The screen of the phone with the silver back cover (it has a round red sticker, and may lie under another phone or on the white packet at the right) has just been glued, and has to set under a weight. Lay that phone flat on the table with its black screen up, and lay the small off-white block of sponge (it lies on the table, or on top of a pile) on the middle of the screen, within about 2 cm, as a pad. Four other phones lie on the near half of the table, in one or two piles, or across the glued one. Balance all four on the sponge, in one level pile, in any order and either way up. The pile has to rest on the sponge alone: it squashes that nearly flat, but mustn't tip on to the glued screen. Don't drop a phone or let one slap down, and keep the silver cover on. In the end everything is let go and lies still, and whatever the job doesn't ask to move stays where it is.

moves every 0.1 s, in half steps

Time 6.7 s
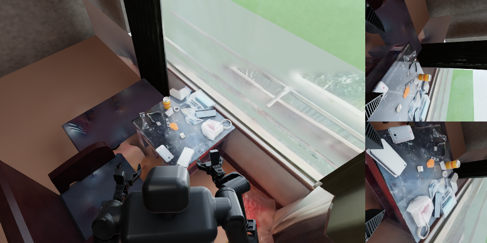C557 R532801387479560577597502525094e565790272 L423800379508527596600500492095e416777234

R495504503498498499493
R489510504498498499493
R477520509495496496494
R466528513493494496500e517504542
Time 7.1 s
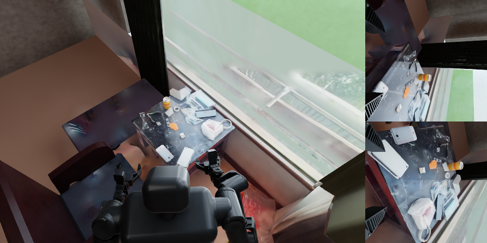C557 R528804388478562575596501527088e565791276 L423800379508527596600500492095e416777234

R444542524489488494500e515510570
R435558532486486491500
R413568537482482490500
R403574539480480489500
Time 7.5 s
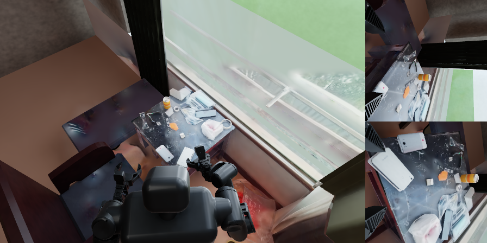C557 R517814393476570567594499535088e564793290 L423800379508527596600500492095e416777234

R397576542480478489500e477500616
R399578541480478489500e480490616
R406580544479480488500
R402580541479480488500
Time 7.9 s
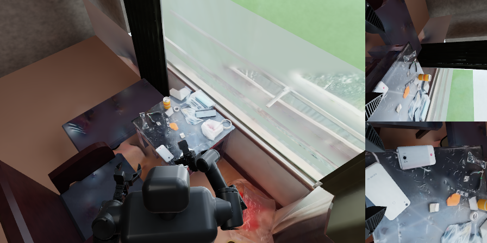C557 R496830401473580553588498548088e557793312 L423800379508527596600500492095e416777234

R402574541479478488500
R406568539477476487500e454446628
R421550536480480486500e456438616
R442536535486484486500
